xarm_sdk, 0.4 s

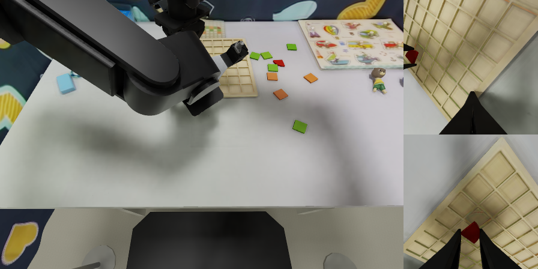R 614 64 32, 0 1 -100, 72 -70 -1, 23. L 494 39 19, 53 0 -85, -71 -55 -44, 0. Base. Camera 217 25 320, 49 0 -87, 0 -100 0
right.set_servo_cartesian([613.8, 64.5, 32.4, -179.6, -0.4, 45.7])
right.set_gripper_position(194)
left.set_servo_cartesian([494.1, 39.2, 19.1, -152.3, -17.1, -61.1])
left.set_gripper_position(0)
base.move(0.0, 0.0, 0.0)

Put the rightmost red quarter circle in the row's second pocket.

right.set_servo_cartesian([619.1, 68.3, 30.8, -179.8, -0.7, 46.2])
right.set_gripper_position(159)
left.set_servo_cartesian([496.3, 43.0, 16.1, -152.8, -16.7, -59.8])
base.move(-0.1, 0.0, 0.0)
